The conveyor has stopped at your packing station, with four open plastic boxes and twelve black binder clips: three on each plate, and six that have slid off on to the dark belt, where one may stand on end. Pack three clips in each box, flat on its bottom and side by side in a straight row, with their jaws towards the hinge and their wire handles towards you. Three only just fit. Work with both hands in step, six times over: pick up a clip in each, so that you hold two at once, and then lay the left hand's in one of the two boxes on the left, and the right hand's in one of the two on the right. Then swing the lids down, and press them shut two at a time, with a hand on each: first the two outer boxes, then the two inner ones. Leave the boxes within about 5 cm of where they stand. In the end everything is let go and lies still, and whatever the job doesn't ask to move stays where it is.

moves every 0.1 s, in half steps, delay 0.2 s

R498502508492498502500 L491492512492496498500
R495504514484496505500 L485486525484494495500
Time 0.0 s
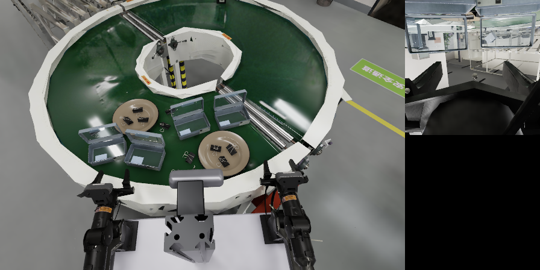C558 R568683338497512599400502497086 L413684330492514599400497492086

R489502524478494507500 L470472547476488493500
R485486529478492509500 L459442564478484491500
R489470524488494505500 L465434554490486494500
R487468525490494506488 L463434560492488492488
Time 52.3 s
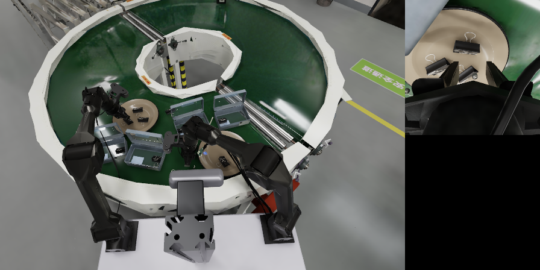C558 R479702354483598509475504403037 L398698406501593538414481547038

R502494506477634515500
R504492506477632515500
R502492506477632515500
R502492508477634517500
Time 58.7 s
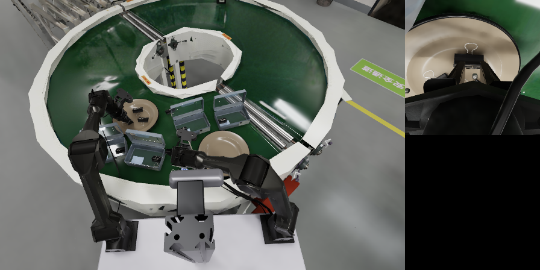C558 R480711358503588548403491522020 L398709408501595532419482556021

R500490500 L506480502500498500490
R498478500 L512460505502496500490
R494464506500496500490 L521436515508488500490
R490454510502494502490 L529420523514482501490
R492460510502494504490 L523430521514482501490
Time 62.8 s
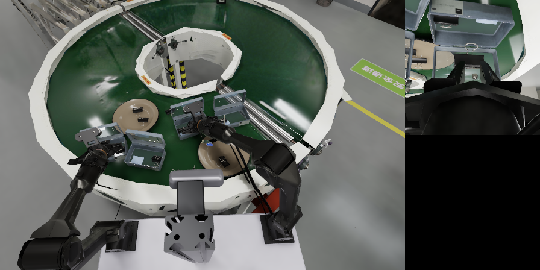C558 R488697391472574561409500458020 L393688355462568562412494453021

R479478515511494517490 L483542515496502502490
R477480513509494516490 L483540513494502502490
R477480513509494516490 L485538511494502504490
R477484511509494516490 L485538511492502504490
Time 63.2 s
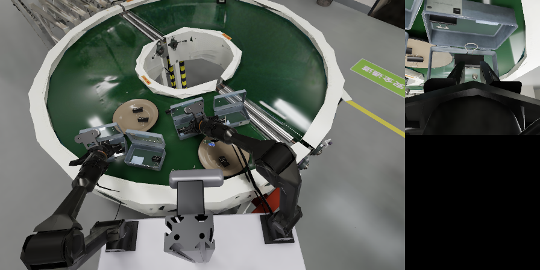C558 R489698392471572563410502456020 L391691356462567564413497451021

R477486511509494516490 L486540509494502504490
R477484511507494516490 L488538509492502504490
R476480509507494516490 L490534506492502504490
R476478505505496516490 L492528504490504504490
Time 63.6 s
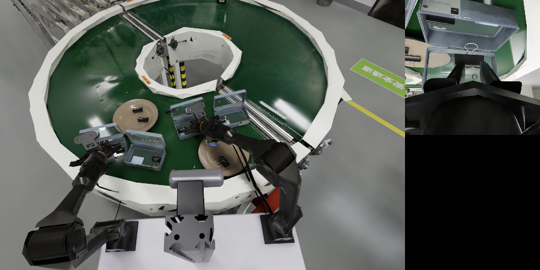C558 R489699394470570564411502455020 L389693358462565565413499450021

R474476503505496516490 L492526502490504504490
R474476503505496516490 L494526502488504505490
R474476503505496514490 L494526502488502505490
R478478503505496512490 L494520502490502506490
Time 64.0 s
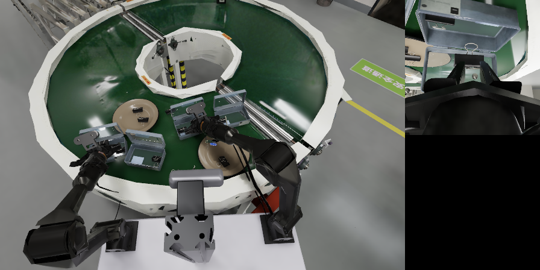C558 R489699394469570564410502455020 L389694358462565566413500450021

R484482501504496510490 L494510500494500504490
R488486501502498506490 L494504500
R494490500 L494500500
R498492500 L496498502
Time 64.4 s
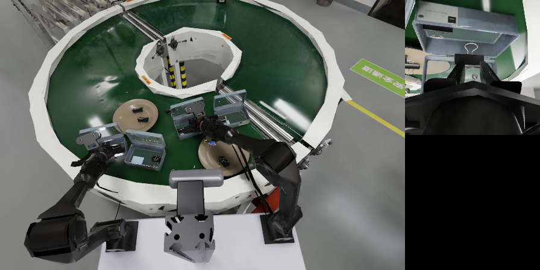C558 R486698395465567565411498454020 L389697358462568563413496451021

R498492500
R498494502
R500494502
R500496502
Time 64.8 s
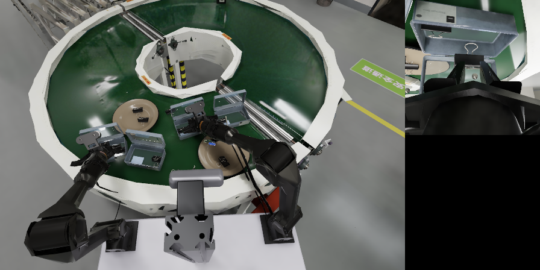C558 R486697394464567565411497454020 L388697358462568563413496451021

hold
hold
hold
hold
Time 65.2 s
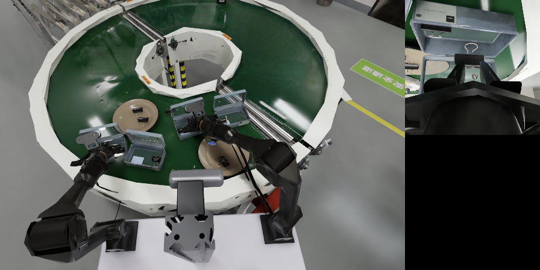C558 R486697395464567565411497454020 L388697358462568563413496451021

R500502502496500498490 L500502500494500500490
R500504504492500498490 L500502502490500498490
R500508506486498495490 L500506502484500495490
R500516506482498495490 L500510502480498493490
R502522506478498493490 L500512504478498493490
R500524508478498493490 L502510504476498493490
